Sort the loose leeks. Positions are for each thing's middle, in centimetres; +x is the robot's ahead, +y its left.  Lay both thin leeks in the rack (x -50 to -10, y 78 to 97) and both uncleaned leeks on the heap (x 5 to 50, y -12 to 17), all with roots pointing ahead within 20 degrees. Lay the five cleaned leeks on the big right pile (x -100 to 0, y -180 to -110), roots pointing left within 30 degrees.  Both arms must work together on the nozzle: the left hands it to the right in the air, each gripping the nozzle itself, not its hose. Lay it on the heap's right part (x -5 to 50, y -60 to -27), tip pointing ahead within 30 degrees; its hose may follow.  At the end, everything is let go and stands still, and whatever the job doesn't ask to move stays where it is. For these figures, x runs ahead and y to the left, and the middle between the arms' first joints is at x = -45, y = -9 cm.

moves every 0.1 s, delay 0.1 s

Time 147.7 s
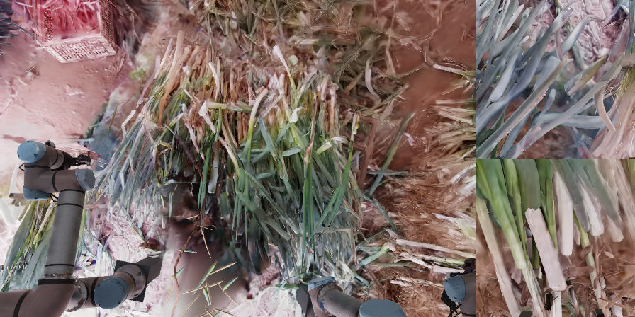C580 R721832191520598490455500411047 L326825295500600499404500473087

R395500564506517500500
R395502564506517500500
R395503564506517500500
R395503563506516500500
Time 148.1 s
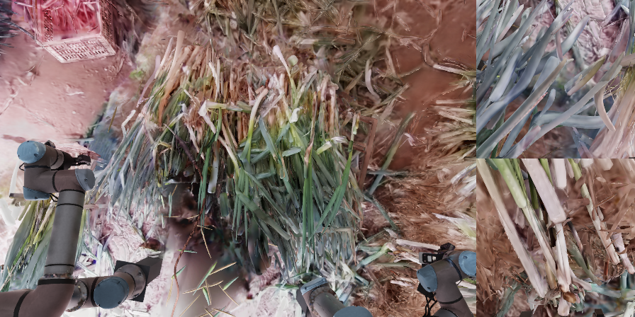C580 R695831207519598492443504418047 L326825295500600499404500473087

R395504563506516499500
R395504563506516499500
R395504563506516499500
R395504563506517500500
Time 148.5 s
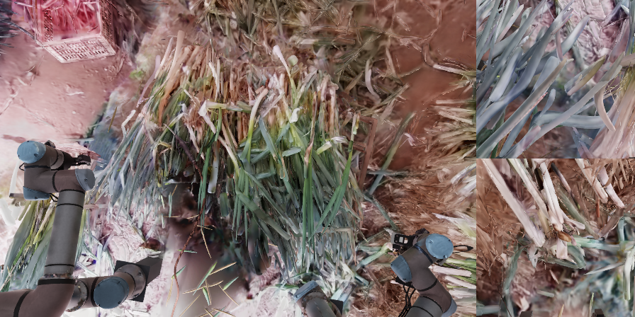C580 R670832222518598495432509427047 L326825295500600499404500473087

R395503563506517500500
R395503563506517500500
R395503564506517500500
R395503564506516499500
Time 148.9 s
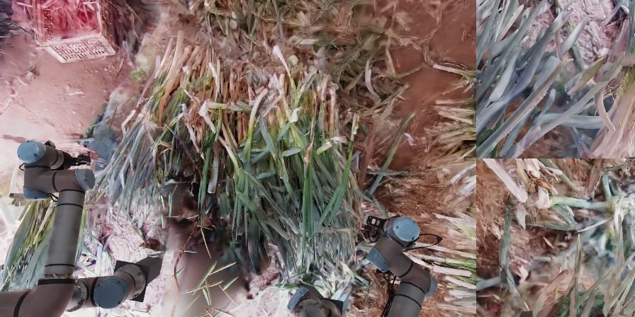C580 R645833237518598497423512438047 L326825295500600499404500473087

R395503564505516499500
R395503564505516499500
R395503565506516499500
R395503565506517500500
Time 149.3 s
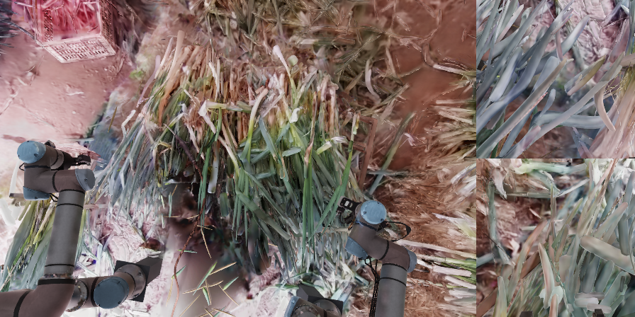C580 R619834252518598499415515450047 L326825295500600499404500473087

R395503565506517500500
R395503564506517500500
R395503564506517499500
R395504564506516499500
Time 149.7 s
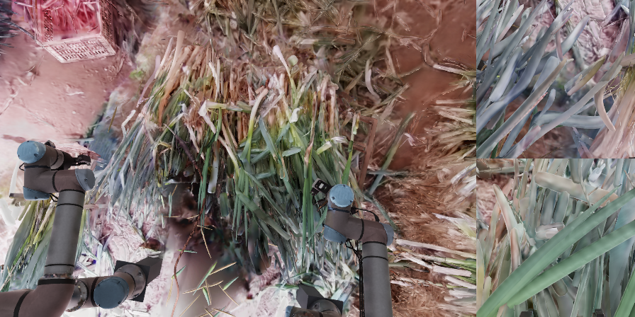C580 R594834268518598502409517463047 L326825295500600499404500473087

R394504564506516499500
R394504564506516499500
R394504564506516500505
R394504564506517500505
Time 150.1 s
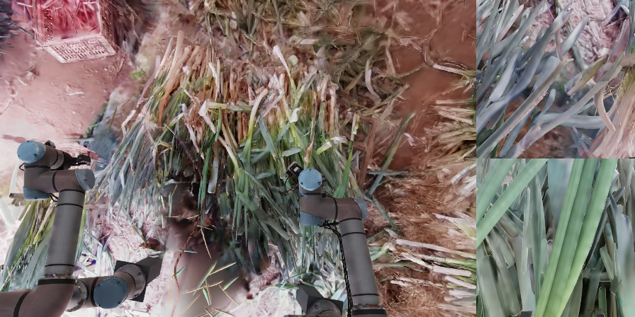C580 R569835283519598504405520477047 L326825295500600499404500473087

R394504564506517500500
R394504564506517499505
R394504564506517499500
R395505564506516499500
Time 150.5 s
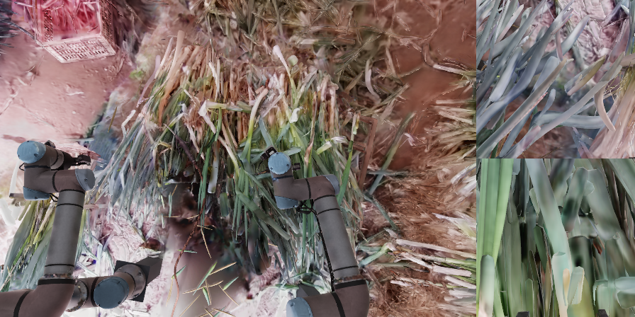C580 R544835298520598506402520492052 L326825295500600499404500473087

R396505563506516499500
R398505562506516499500
R408505555505514500500
R418504548505513500500
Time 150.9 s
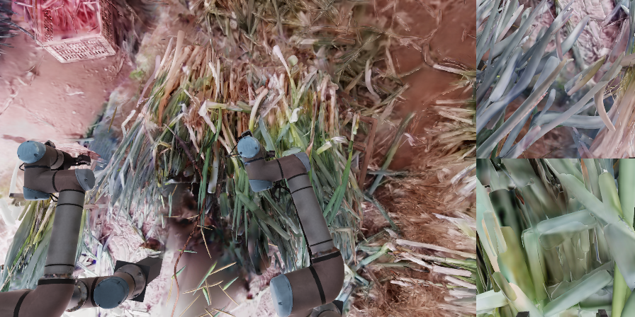C580 R519836314522597508402521506052 L326825295500600499404500473087

R436504536504510500500
R452504526503507500500
R469503516502505500500
R481503509
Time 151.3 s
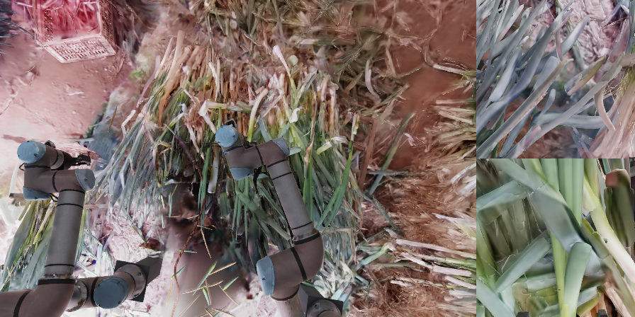C580 R502836323522597510403521516052 L326825295500600499404500473087

R490502505
R494502502
R497502501
R498502500
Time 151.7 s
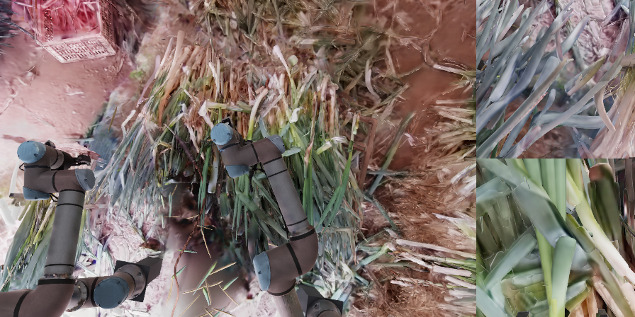C580 R499837325522597510404520518052 L326825295500600499404500473087

R498501500
hold
hold
hold
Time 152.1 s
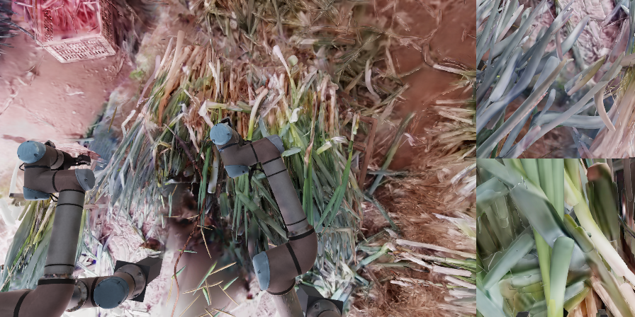C580 R498837325523597510404520518052 L326825295500600499404500473087

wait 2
R502506500
R504511499
R508527499500501499500
R513540498
R517553499500502498500
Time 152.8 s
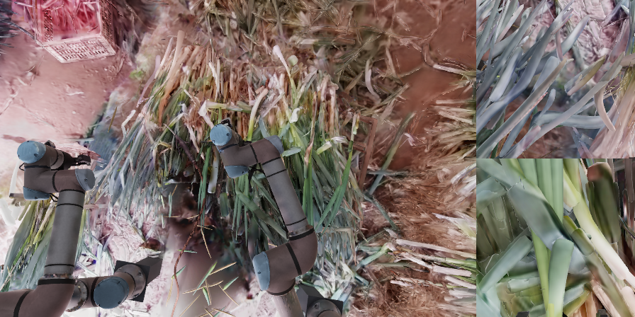C580 R499840325523597510404521518052 L326825295500600499404500473087

R520563499
R520564500
R519563502
R516553502
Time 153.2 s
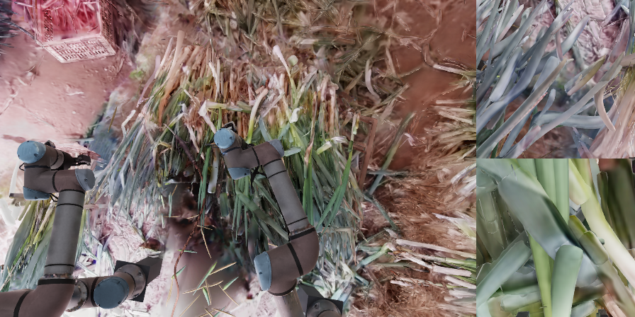C580 R503855325524597509404522519052 L326825295500600499404500473087

R514544503
R511536502
R509528502
R507521501
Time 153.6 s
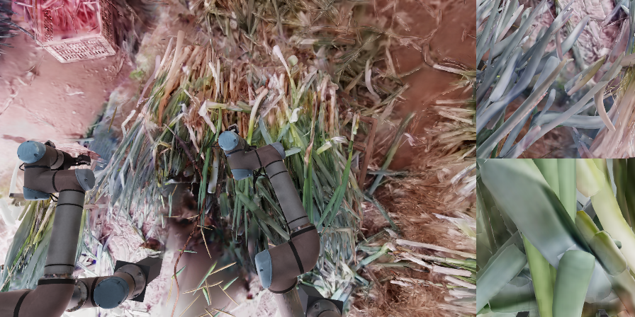C580 R506866325524597509405522520052 L326825295500600499404500473087

R506517501
R505512501
R504508501
R503505501500501500460
